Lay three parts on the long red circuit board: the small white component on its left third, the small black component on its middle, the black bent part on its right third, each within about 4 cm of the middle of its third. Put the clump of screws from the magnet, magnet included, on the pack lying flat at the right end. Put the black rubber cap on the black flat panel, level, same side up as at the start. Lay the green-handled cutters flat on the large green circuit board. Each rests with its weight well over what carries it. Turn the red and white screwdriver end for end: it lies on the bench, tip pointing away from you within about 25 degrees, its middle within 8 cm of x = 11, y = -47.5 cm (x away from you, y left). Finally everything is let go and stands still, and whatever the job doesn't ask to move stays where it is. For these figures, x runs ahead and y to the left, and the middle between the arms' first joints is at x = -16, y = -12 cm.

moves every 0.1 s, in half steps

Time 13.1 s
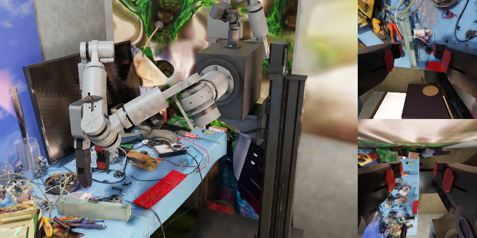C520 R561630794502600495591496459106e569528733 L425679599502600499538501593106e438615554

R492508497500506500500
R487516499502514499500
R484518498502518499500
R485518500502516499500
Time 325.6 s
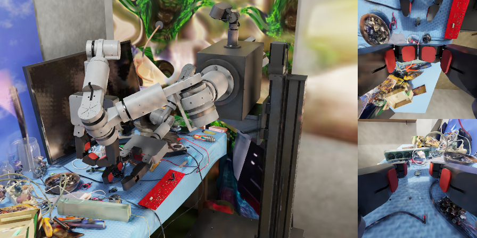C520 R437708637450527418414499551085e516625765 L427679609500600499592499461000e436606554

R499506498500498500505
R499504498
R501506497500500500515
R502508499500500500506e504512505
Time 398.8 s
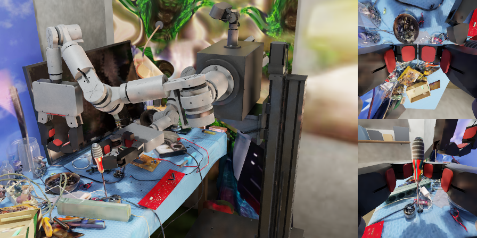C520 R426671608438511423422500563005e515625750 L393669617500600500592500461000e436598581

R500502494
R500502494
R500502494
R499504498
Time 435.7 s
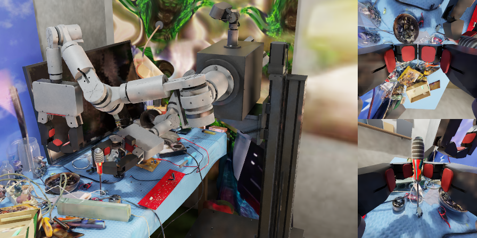C520 R425677612436511424424479561003e517629752 L393669617500600500592500461000e436598581

R503500507
R502500510
R500500506
R502500506
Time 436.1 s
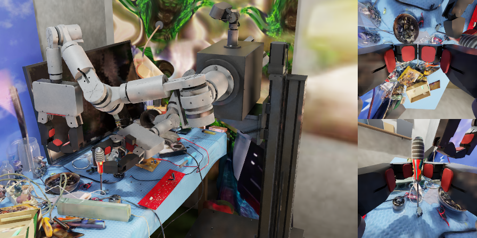C520 R426677613436511424424479561003e517629753 L393669617500600500592500461000e436598581

R505500507
R503500507
R501500508
R502500506
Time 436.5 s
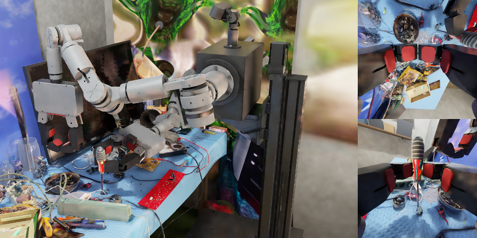C520 R427676614436511424424479561003e517629755 L393669617500600500592500461000e436598581

hold
R502500504
R503500503
R502500504
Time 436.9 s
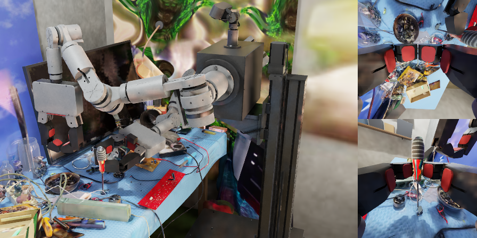C520 R427676615436511424424479561003e517629756 L393669617500600500592500461000e436598581

R502500504
R502500506
R502500506
R502500504
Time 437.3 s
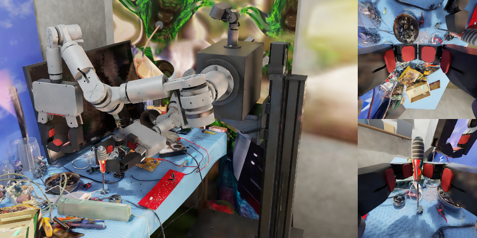C520 R428676616436511424424479561003e517629757 L393669617500600500592500461000e436598581

R502500504
R504498505
R502500506
hold
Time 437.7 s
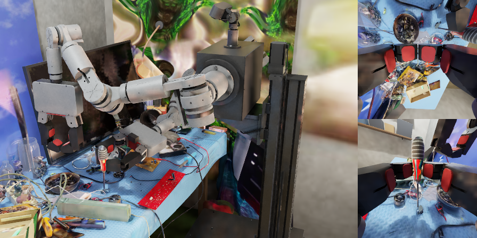C520 R428676616436511424424479561003e517629758 L393669617500600500592500461000e436598581

hold
hold
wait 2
R497500493
R494500485
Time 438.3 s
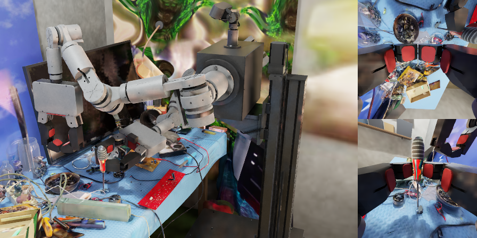C520 R427677617436511424424478561003e517629757 L393669617500600500592500461000e436598581

R489502485504500505498
R489502485506498510498
R494502491505500507498
R501500502502500504498
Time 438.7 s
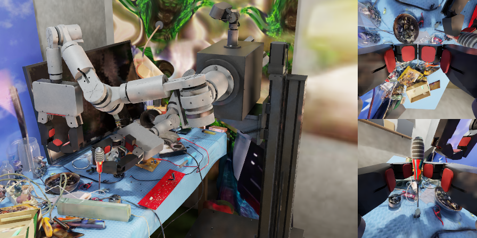C520 R425677614436510424425473560003e517629754 L393669617500600500592500461000e436598581

R504502509502500504498
R506502510
R508502510
R509500507
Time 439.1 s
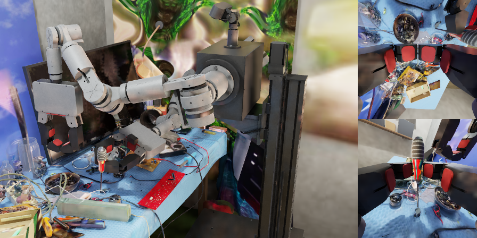C520 R427677616436510424425472560003e517630756 L393669617500600500592500461000e436598581

R509500505
R506500504
R506500504
R506500504
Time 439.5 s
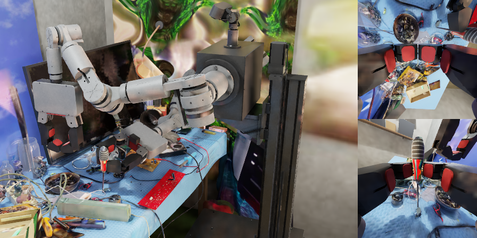C520 R429677616436510424425472560003e517630757 L393669617500600500592500461000e436598581

R506502504
R506502504
R505500502
R503500503
